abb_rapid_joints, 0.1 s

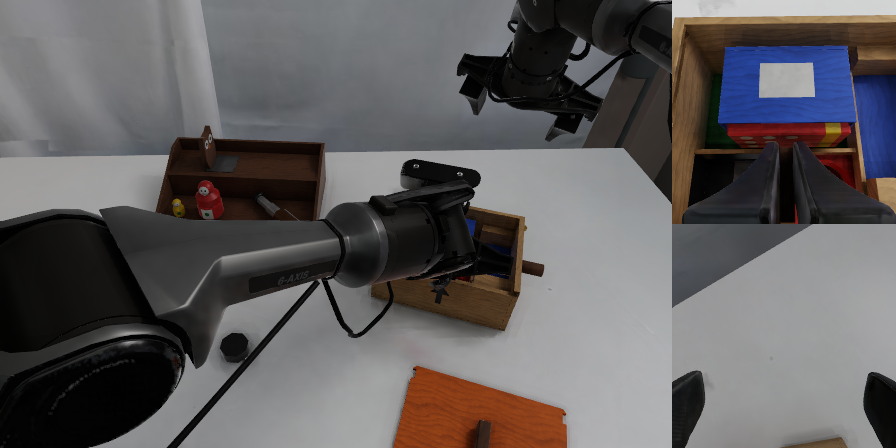R joints -4 130 -123 -18 63 48, 558 -238 181, 50 -16 -85, -50 -86 -12, 91. L joints -46 138 -108 39 36 -60, 420 -129 67, 63 -21 -75, -32 -95 0, 8. Camera 16 -10 485, 74 1 -67, 1 -100 -1
T_ROB_R: MoveAbsJ [-4.3,129.6,-123.2,-18.2,62.8,48.0], vmax, fine, tool0;
T_ROB_R: g_MoveTo 90.5;
T_ROB_L: MoveAbsJ [-46.2,138.1,-108.3,38.6,36.1,-60.3], vmax, fine, tool0;
T_ROB_L: g_MoveTo 7.9;

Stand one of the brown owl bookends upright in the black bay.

T_ROB_R: g_MoveTo 90.4;
T_ROB_L: MoveAbsJ [-46.2,138.2,-108.4,38.6,36.2,-60.3], vmax, fine, tool0;
T_ROB_L: g_MoveTo 21.5;
